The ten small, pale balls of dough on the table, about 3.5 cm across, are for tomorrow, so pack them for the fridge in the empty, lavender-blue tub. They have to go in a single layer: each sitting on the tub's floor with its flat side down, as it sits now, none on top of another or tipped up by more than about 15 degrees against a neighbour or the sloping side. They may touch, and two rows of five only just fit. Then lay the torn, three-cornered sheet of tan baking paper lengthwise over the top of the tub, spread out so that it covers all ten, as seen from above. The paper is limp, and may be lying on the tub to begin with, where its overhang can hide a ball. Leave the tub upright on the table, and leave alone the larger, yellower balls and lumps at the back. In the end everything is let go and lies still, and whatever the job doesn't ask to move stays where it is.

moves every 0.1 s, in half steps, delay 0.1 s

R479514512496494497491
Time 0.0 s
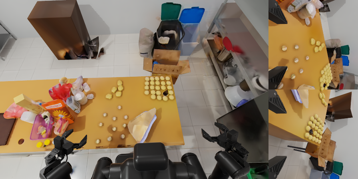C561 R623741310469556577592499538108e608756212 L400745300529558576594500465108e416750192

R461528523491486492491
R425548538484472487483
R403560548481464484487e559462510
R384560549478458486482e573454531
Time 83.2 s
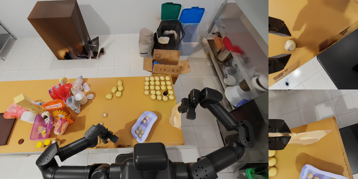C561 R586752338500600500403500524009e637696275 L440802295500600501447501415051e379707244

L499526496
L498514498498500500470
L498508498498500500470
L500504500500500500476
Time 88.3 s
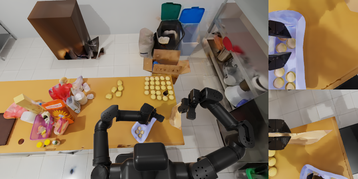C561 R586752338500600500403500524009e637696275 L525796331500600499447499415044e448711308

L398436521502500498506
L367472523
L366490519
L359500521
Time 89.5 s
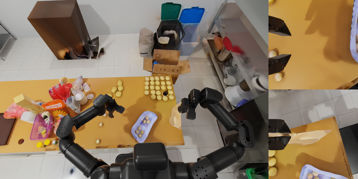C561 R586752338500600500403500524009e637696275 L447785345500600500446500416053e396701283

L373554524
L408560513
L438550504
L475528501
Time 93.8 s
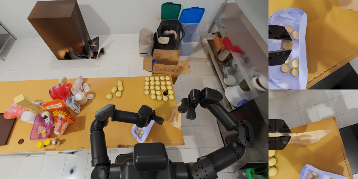C561 R586752338500600500403500524009e637696275 L522786324500600500447501415026e445706309

hold
L500514500
L500530500
L498552498
L498564498
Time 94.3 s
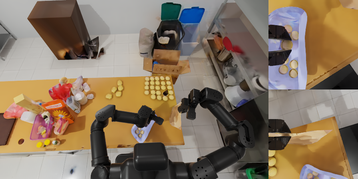C561 R586752338500600500403500524009e637696275 L522790324501600501447501415026e445708309

L499566496498502502500
L498560498
L500542500
L498530498
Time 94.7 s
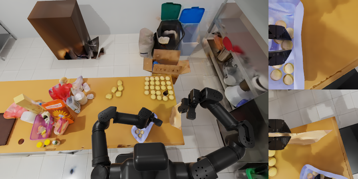C561 R586752338500600500403500524009e637696275 L522802324500600500447500415026e446715308

L502518498500500500514
L500512498500500500512
L502504500500500500509
hold
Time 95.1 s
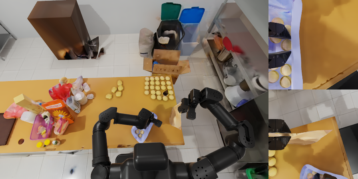C561 R586752338500600500403500524009e637696275 L522805324500600500447500415035e446717307

hold
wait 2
L500482500
L500462500
L483420503500500500517
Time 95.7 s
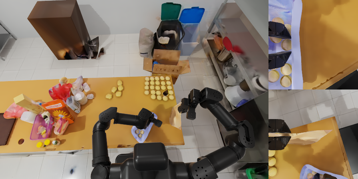C561 R586752338500600500403500524009e637696275 L522804323500600499447499415037e445715308

L464392505500500500517
L424408512502500498513
L393436507502500498505
L365470504
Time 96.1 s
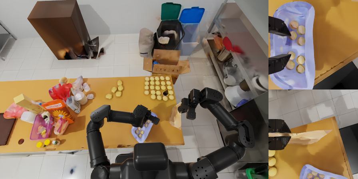C561 R586752338500600500403500524009e637696275 L511787324500600499447499415052e434706306

L361488501
L355498502
L357498501
L357498503
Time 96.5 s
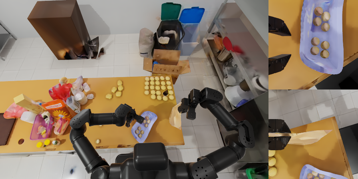C561 R586752338500600500403500524009e637696275 L483785325500600499446499416053e409701294

L355498502
L355498502
L356498504
L356500506
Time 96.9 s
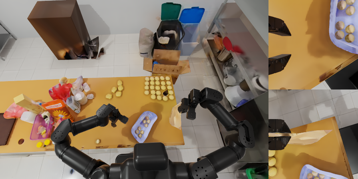C561 R586752338500600500403500524009e637696275 L454785325500600499446499416053e391700275

L354500506
L360526505
L368552507
L406558500
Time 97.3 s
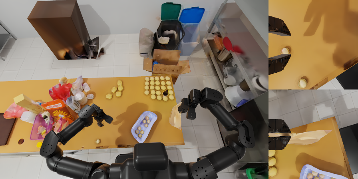C561 R586752338500600500403500524009e637696275 L427788327500600500446500416053e383702260

L437548498
L474524499
L488508498
hold
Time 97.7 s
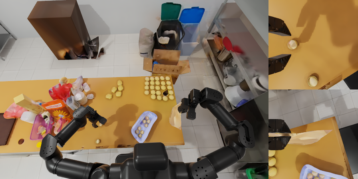C561 R586752338500600500403500524009e637696275 L416796326500600499447499415053e382704257

hold
L500518502
L500534502
L498544498
L498544498
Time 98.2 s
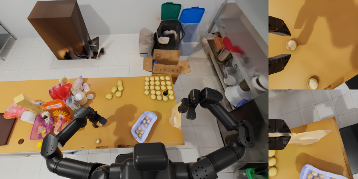C561 R586752338500600500403500524009e637696275 L416800327500600500447500415053e383704258

L498536498
L498526498
L498514500502500500468
L500508502502500500468
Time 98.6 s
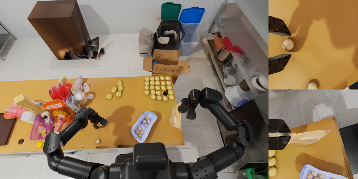C561 R586752338500600500403500524009e637696275 L416806327500600500447500415050e383705260

L500504500500500500474
L500502498500500500490
hold
hold
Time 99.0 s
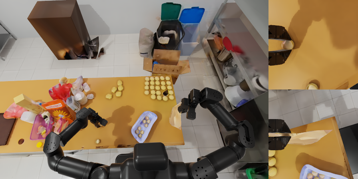C561 R586752338500600500403500524009e637696275 L416807327500600500446500416025e383705260

L500484500
L500464500500500500505
L506422503
L511392506
L543404510
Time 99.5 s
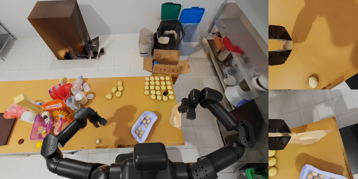C561 R586752338500600500403500524009e637696275 L416797325499600498447498415025e382704258

L569432510
L610466501
L632484501
L647494496
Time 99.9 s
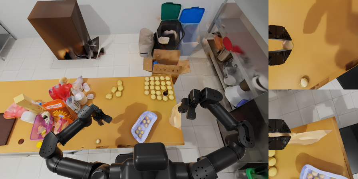C561 R586752338500600500403500524009e637696275 L431786327499600500448500415025e384702262

L644498494
L644498494
L644498494
L644496496
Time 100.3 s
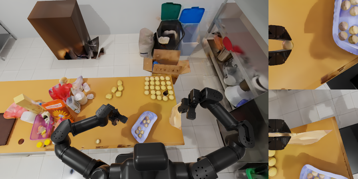C561 R586752338500600500403500524009e637696275 L460786326499600500448500415025e394701279

L644496496
L643498497
L643498497
L635498498
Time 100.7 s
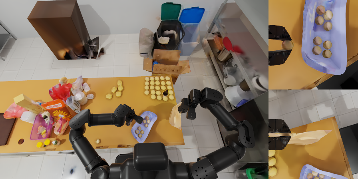C561 R586752338500600500403500524009e637696275 L488786325499600500447500415025e413702297

L627496498
L587498501
L557498501
L522498502
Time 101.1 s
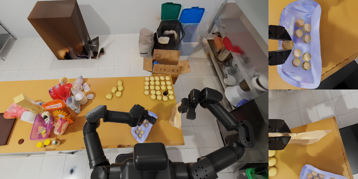C561 R586752338500600500403500524009e637696275 L510786325500600500446500416025e432704306

L510496500
hold
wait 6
L498516500
L498530502
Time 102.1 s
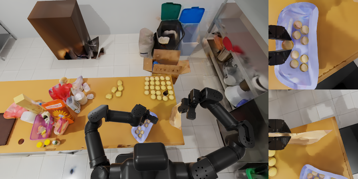C561 R586752338500600500403500524009e637696275 L512786325500600500447500416025e435705307

L496554501498498500500
L496566501
L496568497
L499562496
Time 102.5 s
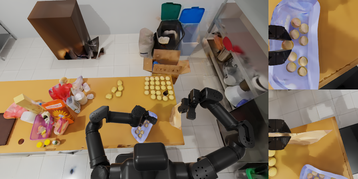C561 R586752338500600500403500524009e637696275 L511796326500600500448500415025e435710307

L498546498
L498534498
L500520500500502500514
L500512498500502500513
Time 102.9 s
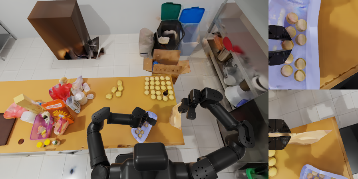C561 R586752338500600500403500524009e637696275 L511804325500600499447499415026e436715306

L500506500502500500510
L500504500
hold
hold
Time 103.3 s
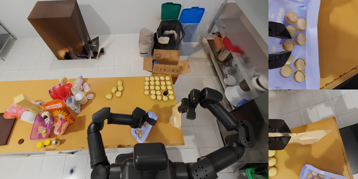C561 R586752338500600500403500524009e637696275 L511805325500600500448500415037e436715306

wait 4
L500480500
L500460500
L496418501500500498517
L489390502500500498517
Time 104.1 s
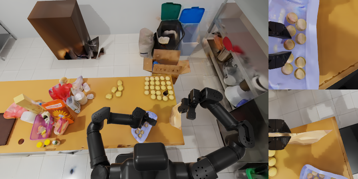C561 R586752338500600500403500524009e637696275 L511800324500600499447499415039e435712306

L458408494502500498513
L429442480502500498505
L390476460
L371490452
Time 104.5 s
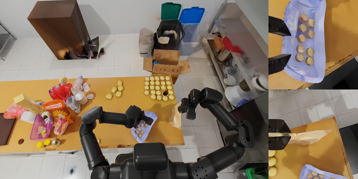C561 R586752338500600500403500524009e637696275 L500786321501600500447500415053e423704302

L361498448
L363496449
L363496449
L362498446
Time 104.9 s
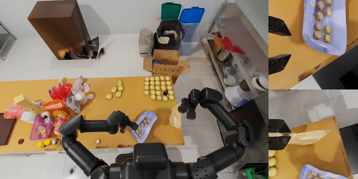C561 R586752338500600500403500524009e637696275 L473785312501600500447500415053e398701283

L362498446
L362498446
L363500449
L363502449
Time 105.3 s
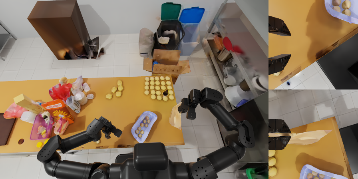C561 R586752338500600500403500524009e637696275 L444785301500600500446500416053e381703250

L368526456
L373550461
L408556468
L437550477
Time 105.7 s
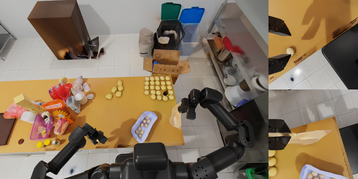C561 R586752338500600500403500524009e637696275 L420791292501600500446501416053e380709222

L472526488
L487508493
hold
hold
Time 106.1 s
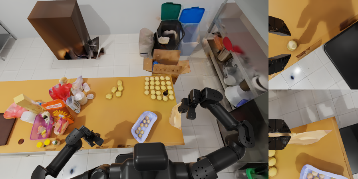C561 R586752338500600500403500524009e637696275 L414796290501600500447500415053e381709219

L498516500
L498534500
L499544496
L497544493
L499534496
